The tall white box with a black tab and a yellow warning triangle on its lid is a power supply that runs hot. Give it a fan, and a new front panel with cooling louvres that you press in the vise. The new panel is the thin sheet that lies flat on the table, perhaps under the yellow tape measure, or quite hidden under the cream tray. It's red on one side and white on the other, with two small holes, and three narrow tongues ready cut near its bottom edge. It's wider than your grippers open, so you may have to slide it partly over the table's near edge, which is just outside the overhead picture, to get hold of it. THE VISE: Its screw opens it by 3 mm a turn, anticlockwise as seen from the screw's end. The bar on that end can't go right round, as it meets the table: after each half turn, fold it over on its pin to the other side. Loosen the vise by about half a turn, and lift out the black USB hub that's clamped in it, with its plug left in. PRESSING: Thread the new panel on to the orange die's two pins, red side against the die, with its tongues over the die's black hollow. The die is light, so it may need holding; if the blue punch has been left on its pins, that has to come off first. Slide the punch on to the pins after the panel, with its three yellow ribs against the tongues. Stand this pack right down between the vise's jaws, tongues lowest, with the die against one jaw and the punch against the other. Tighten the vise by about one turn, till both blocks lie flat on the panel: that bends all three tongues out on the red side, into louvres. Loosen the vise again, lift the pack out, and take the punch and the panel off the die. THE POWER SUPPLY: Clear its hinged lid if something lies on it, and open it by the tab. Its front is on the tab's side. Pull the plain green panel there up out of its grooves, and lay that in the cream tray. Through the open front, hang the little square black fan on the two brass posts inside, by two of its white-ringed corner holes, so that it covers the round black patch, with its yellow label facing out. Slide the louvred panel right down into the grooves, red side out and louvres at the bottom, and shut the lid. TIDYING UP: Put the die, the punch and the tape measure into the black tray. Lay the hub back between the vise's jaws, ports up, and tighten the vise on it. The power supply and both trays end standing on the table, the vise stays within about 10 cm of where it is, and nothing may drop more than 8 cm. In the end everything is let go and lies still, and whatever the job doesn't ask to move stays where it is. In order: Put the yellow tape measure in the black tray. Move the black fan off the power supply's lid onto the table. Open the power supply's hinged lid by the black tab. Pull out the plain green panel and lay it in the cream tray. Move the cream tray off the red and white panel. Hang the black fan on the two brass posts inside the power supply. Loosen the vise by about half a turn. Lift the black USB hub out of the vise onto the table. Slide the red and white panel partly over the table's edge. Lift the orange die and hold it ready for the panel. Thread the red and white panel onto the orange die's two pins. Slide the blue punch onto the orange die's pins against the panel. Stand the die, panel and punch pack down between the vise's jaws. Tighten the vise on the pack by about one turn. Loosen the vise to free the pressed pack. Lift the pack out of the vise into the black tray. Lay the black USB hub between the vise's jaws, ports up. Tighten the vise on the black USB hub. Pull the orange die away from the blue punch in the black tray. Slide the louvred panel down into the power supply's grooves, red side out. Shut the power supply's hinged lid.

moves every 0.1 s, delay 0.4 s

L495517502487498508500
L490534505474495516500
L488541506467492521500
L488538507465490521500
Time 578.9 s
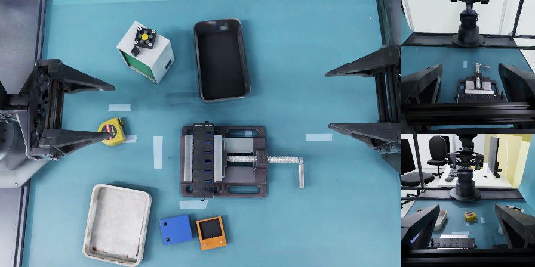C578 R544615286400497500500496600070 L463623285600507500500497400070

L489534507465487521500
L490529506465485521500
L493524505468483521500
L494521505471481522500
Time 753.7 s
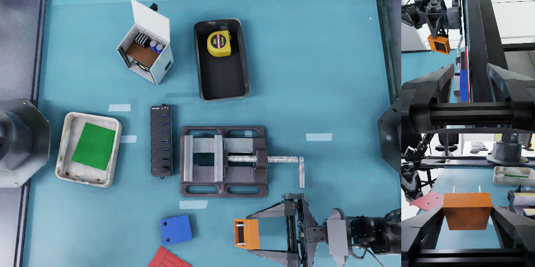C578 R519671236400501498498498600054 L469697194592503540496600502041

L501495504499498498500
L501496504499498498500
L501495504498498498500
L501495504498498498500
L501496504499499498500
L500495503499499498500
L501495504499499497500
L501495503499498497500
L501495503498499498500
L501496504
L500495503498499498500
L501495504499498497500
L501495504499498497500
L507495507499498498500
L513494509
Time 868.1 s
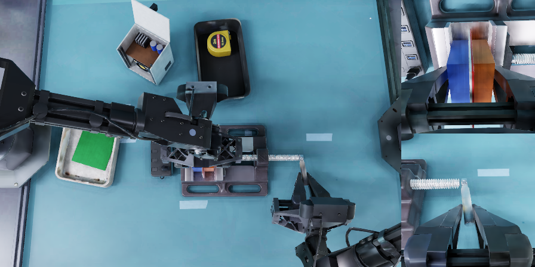C578 R550686266502551586600498498010 L496684277501600501600499498045

R500503499
R505501499488486497500
R511499499477472496500
R513498498469463493500
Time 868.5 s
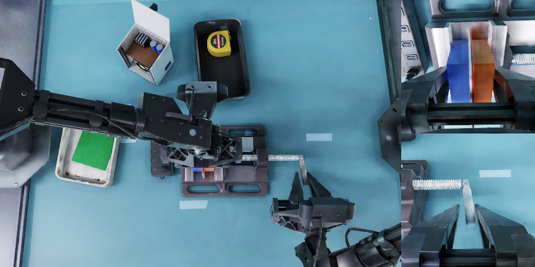C578 R549686267501550587600499499017 L496684277501600501600499498045

R514501498467460491500
R514504501469461486500
R514505504471462483500
R513506507473464479500
R513506507475465477500
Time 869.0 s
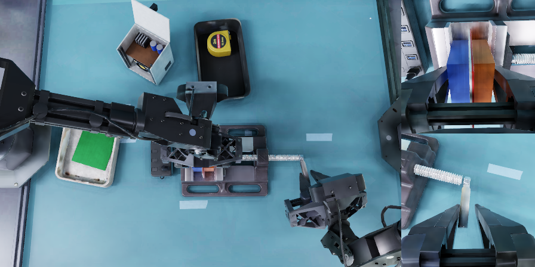C578 R552686267480572566594496533017 L496684277501600501600499498045

R511506508478467475500
R510505508480468473500
R506504509488464481500
R502504511494459491500
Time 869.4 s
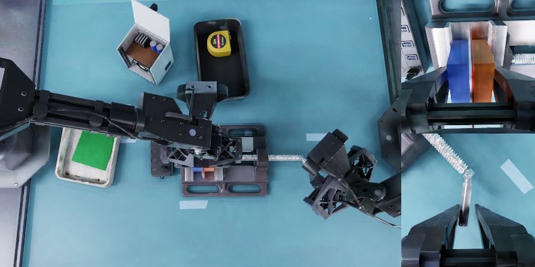C578 R556687268478594525564494577017 L496684277501600501600499498045

R498505513497455498500
R496506516499453499500
R494506515496457509500
R492507513492459517500
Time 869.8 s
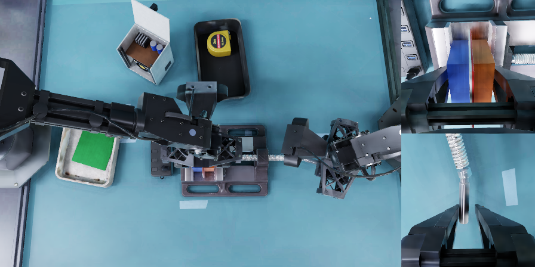C578 R561688273501600502518498598017 L496684277501600501600499498045

R489504510485465522500
R491503507488480516500
R491502506486485515500
R492502502489487512500
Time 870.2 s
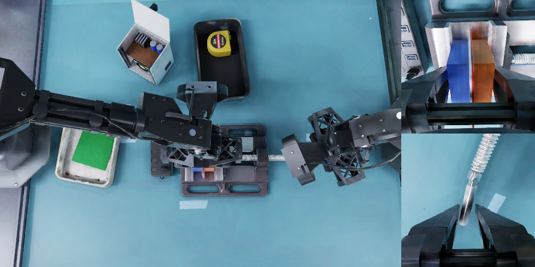C578 R560689278496600497457501590017 L496684277501600501600499498045

R489502505483482513500
R487503504477474514500
R484502505470469513500
R481500505468469511500
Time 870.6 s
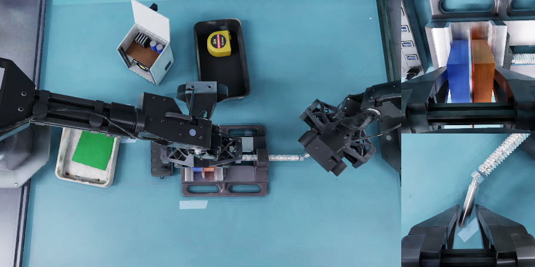C578 R558689280479595478427500568017 L496684277501600501600499498045

R481499501466467508500
R482499500466465505500
R487500499477477502500
R492501500489491500500
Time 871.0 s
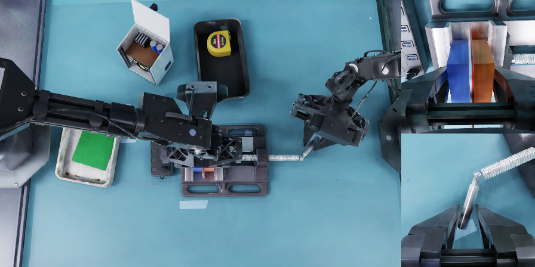C578 R555689282479581445406500535017 L496684277501600501600499498045

R496502500497499500500
R498501499
R498502499499501500483
R498502499499501500483
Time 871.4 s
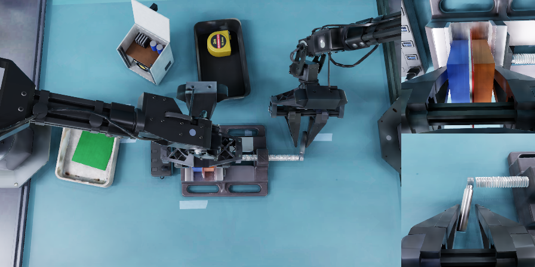C578 R551689283499558418400499500017 L496684277501600501600499498045

R498502499499501500492
R498502499499501500492
R498502499499501500492
R498501499
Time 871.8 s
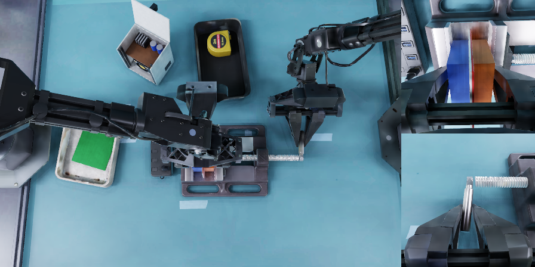C578 R551689283500557418400499499009 L496684277501600501600499498045

R498502499
R498502498
R498502499
R498502499
R498502499
R498501499
R498502499
R498501499
R498501499
R498501499
R498501499
R498501499
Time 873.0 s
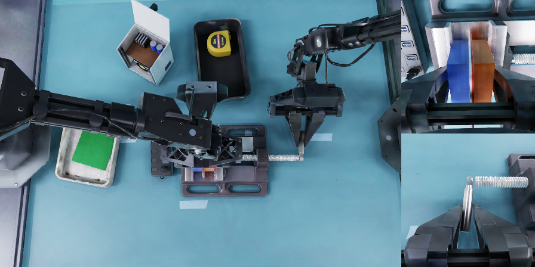C578 R551689283500556417400499499009 L496684277501600501600499498045

R498499500509500500492
R498495501518500500492
R499492501525500500492
R499490501527500501492
R499489500530500502492
R499487499532500502492
R499487497535499502492
R499486496537498502492
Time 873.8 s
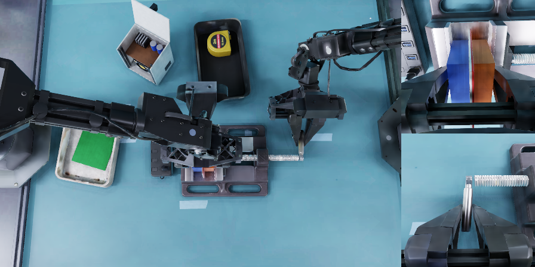C578 R551688284501572431400501499009 L496684277501600501600499498045

R499486494538497502492
R499486492539496502492
R499487491539496502492
R499488489538495502492
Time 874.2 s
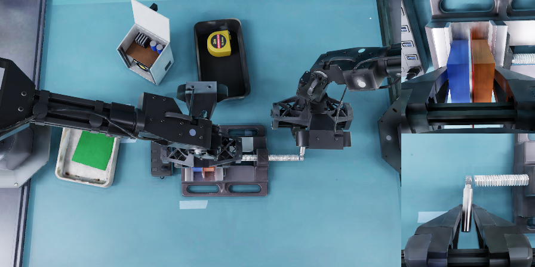C578 R551685283502594465400503501009 L496684277501600501600499498045

R499490488537494501492
R498491487536495500492
R498492487533495499492
R498494487530495499492
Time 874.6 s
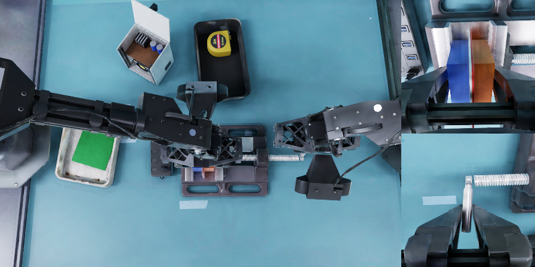C578 R551681282503599512400502504009 L496684277501600501600499498045

R499495487528496500492
R499496487527497500492
R499497487527497499492
R499498486527497499492
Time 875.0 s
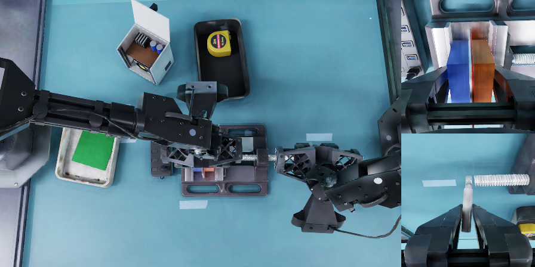C578 R551679279503585552400502503009 L496684277501600501600499498045

R499499489517497500492
R499499492507497500492
R499499494501497500492
R499500494
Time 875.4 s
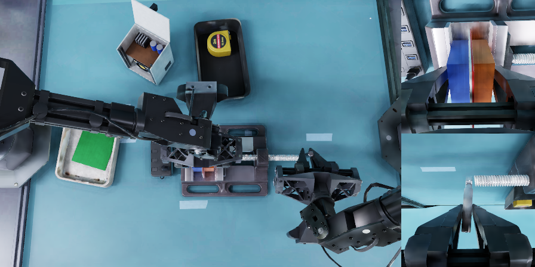C578 R551678276504563578400502503009 L496684277501600501600499498045

R499500494
R499500494
R499499494
R499499494
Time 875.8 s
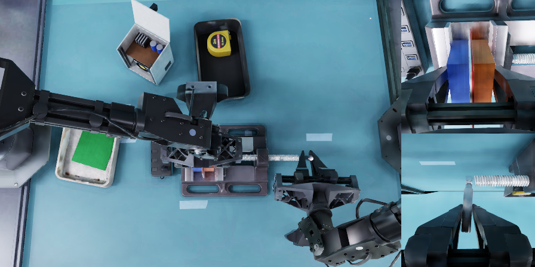C578 R551678275504554584400503503009 L496684277501600501600499498045

R499500494
R499500494
R499499494
R499500494
R499499494500498501514
R500500495500498500514
R499500495499498501511
R498499500
R498498502
R498498503
R498498503
R498499503481501500500
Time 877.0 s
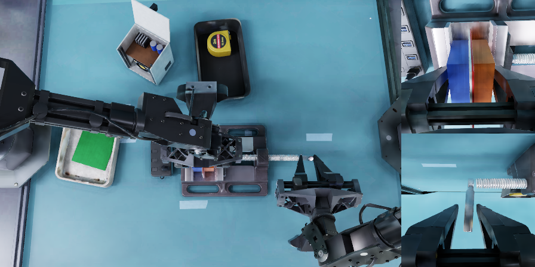C578 R551679273502555584400503500022 L496684277501600501600499498045

R498500503462501500500
R498499504449503502500
R498499504447504502500
R499499502446503502500
R499498501446504502500
R498497501445506502500
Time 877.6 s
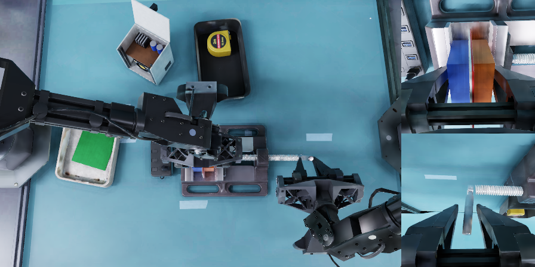C578 R551679272502576565400505497022 L496684277501600501600499498045

R498497500445507502500
R498496499445508501500
R498496498445508499500
R498496498444507497500
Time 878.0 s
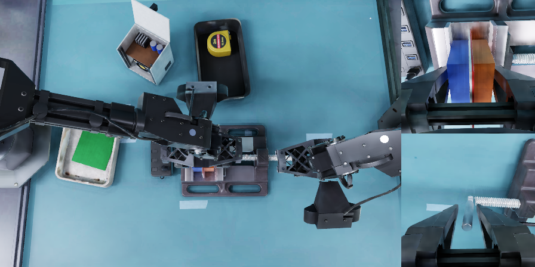C578 R551679272504600504400504493022 L496684277501600501600499498045

R498495499444506497500
R496495500463506498500
R496496502483505499500
R497497501495503499479
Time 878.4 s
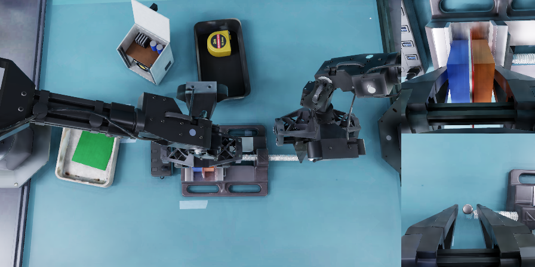C578 R551677273503581441400499494022 L496684277501600501600499498045

R498498502498502500479
R498499502498502499491
R499499502499502499491
R499499502499502499491
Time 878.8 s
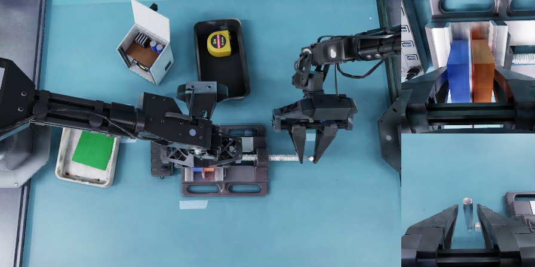C578 R551676272501552414400499498016 L496684277501600501600499498045

R499500499508502499491
R499501496518502499491
R500502494525502500491
R500502493527501501491
R500503493528501501491
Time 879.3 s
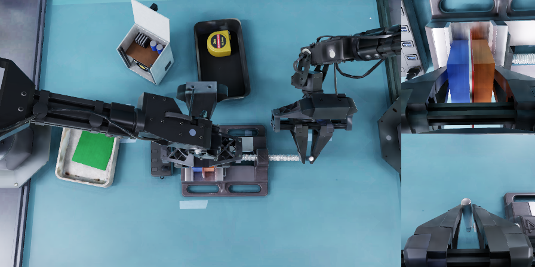C578 R551676272501552415400499498010 L496684277501600501600499498045

R501504493529501502491
R500506493533500502491
R500506492536500502491
R500507493537499502491
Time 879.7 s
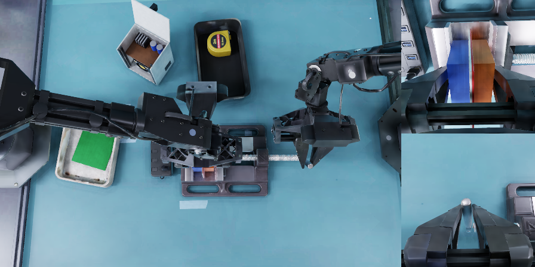C578 R550678269502575433400501499010 L496684277501600501600499498045

R500508494538499502491
R500510495539498501491
R500511495539498501491
R501512497538498500491
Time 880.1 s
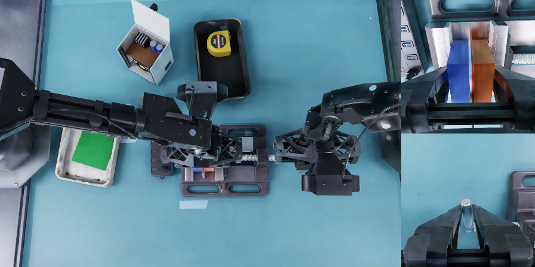C578 R550681266502595470400502500010 L496684277501600501600499498045

R500512498538498500491
R500511499535498500491
R500510499532498500491
R499509500529499500491
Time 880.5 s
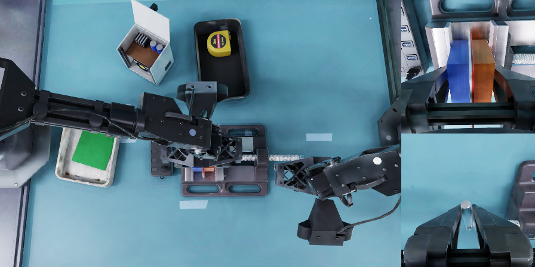C578 R551685265502598517400501501010 L496684277501600501600499498045

R499508501527499500491
R499508502527499500491
R500508502527499500491
R499505500517499501491
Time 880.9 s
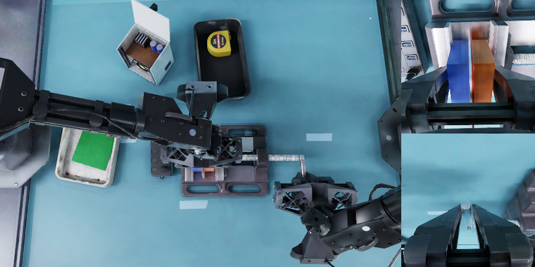C578 R551689265502582557400502501010 L496684277501600501600499498045

R499502499507499501491
R499500498
R499500497
R500500497
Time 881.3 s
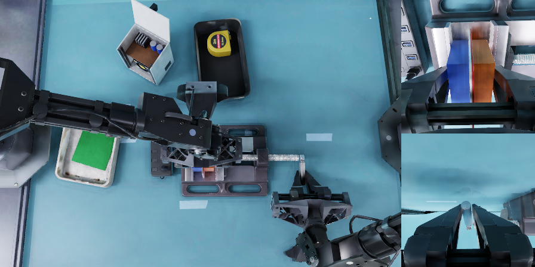C578 R551693267502560580400503501010 L496684277501600501600499498045

R499500498
R500500497
R500500497
R499500497
R499500498
R500500497
R499500497
R499500497
R499500497
R499500497
R499500497
R500500498 L499493500
R499500498 L500486500
R500499498 L500480500
R500500498 L500475500
R499500497 L501455513
R500500498 L504438526500499499490
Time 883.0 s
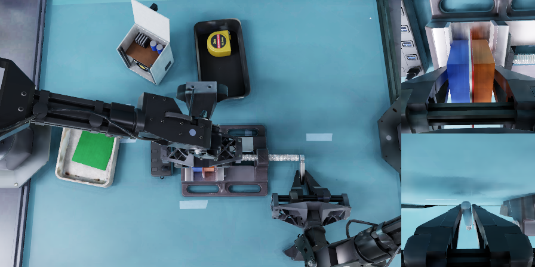C578 R551693267502556583400503501010 L496684277501600501600499498045

R500500498 L507445551499496499490
R500500498 L513460571499494497490
R500500498 L515478583500493497490
R500500498 L515489585500492498490
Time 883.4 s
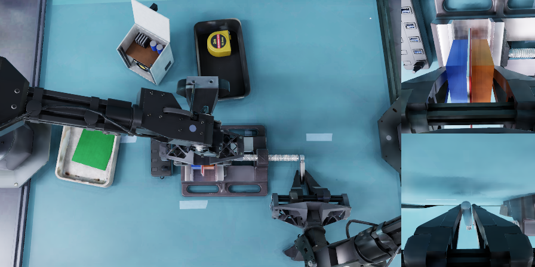C578 R551693267502556583400503501010 L496676278499600501600501497045

R500500498 L514504578500493499490
R500500498 L514513573500494499490
R500500498 L512521556500496499490
R500500498 L510525540500497498490
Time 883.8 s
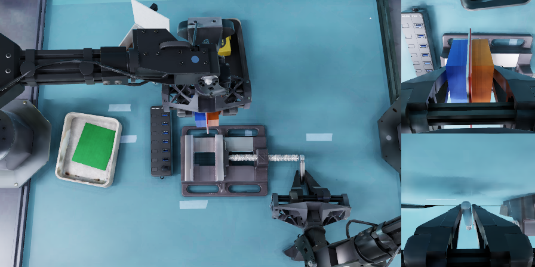C578 R551693267502556583400503501010 L499664301499600500600501502045

L507516521
L507506509
R500500498 L506498503
R500500498 L505497502
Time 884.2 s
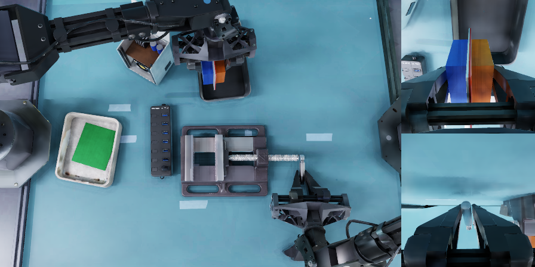C578 R551693267502556583400503501010 L501670324498600500600502509045

R500500498 L505497502
L505497502
R500500498 L505496502
L505496502
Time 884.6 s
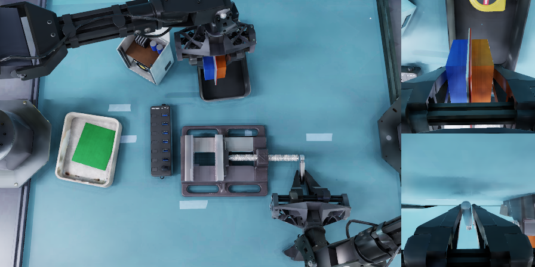C578 R551693267502556583400503501010 L502674327498600499600502509045

R500499498 L505496502
R500500498 L504497502
R500500498 L503499501
L502500501
hold
R500499498
R500499498
R500500498 L500503501
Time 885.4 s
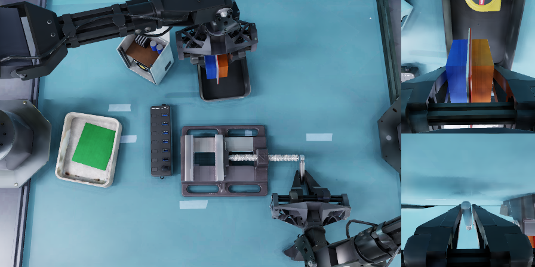C578 R551693267502556583400503501010 L503673327500600500600500509045

R500500498 L500505501
L499508501
L497511500
L497512500
L496513500
R500500498 L495513500
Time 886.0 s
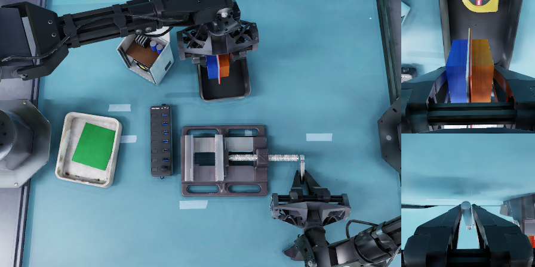C578 R551693267502556583400503501010 L504673327501600500600499509045

R500500498 L495512499
R500499498 L495513499
R500500498 L495513499
R500500498 L495513499
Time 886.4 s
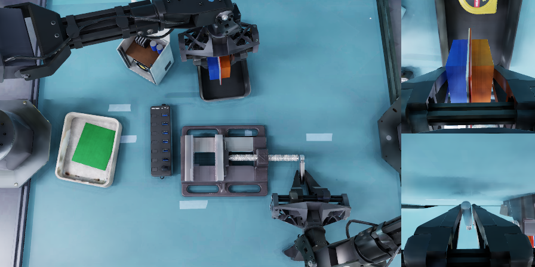C578 R551693267502556583400502501010 L505676328502600500600498509045

L495512500
L495511500
R500500498 L495512499
L495512499
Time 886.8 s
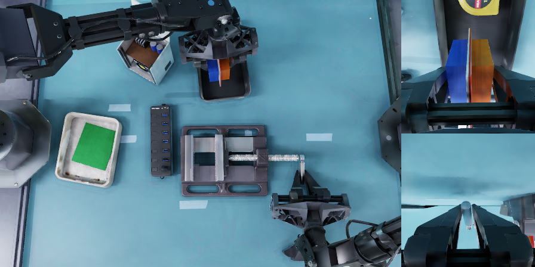C578 R551693267502556583400502501010 L504678328502600500600498509045

L495512499
R500500498 L495512499
L495511499
L495511499
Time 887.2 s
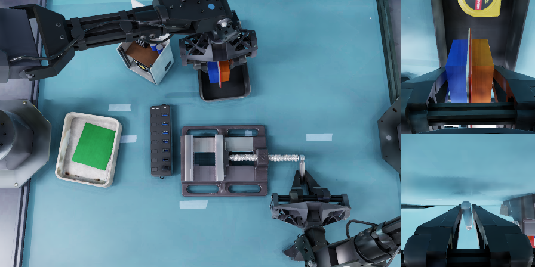C578 R551693267502556583400502501010 L504681328502600500600498509045

R500500498 L495513499
L495512499
R500500498 L494512499
R500500498 L495512499
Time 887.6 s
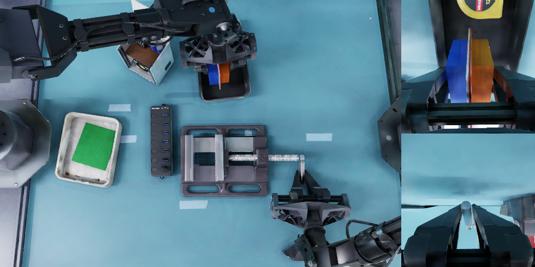C578 R551693267502556583400502501010 L504683328502600500600498509045

R500500498 L495512499
L495512499
L494512499
R500500498 L494511499
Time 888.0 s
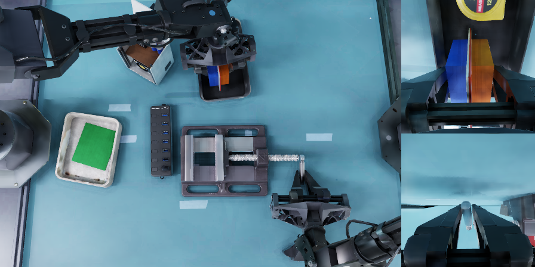C578 R551693267502556583400502501010 L504686328502600500600498509045

R500500498 L495511498
R500500498 L495512499
R500500498 L494512499
L494509499
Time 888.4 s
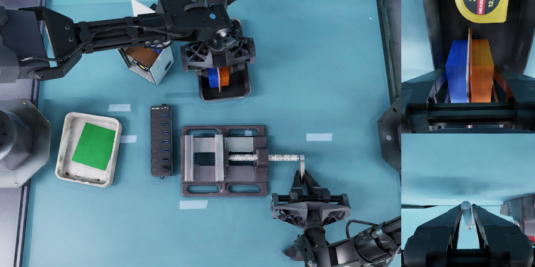C578 R551693267502556583400502501010 L504689328502600500600498509045

R500500498 L495509498
R500500498 L500500500500500500490
hold
R500500498
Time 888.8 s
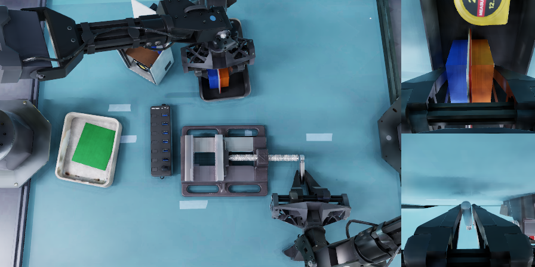C578 R551693267502556583400502501010 L505690328502600500600498509045

R500500498
R500500498 L499501500500500500514
L500501500500500500511
L500501500500500500509
hold
R500500498
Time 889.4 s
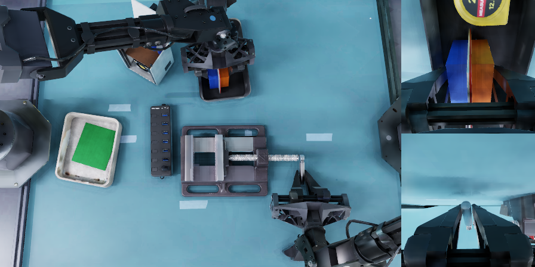C578 R551693267502556583400502501010 L505690328502600501600498509045

R500499498
R500500498 L499490500
R500500498 L499479500
L500469500
R500500498 L501463500
R500500498 L502458501
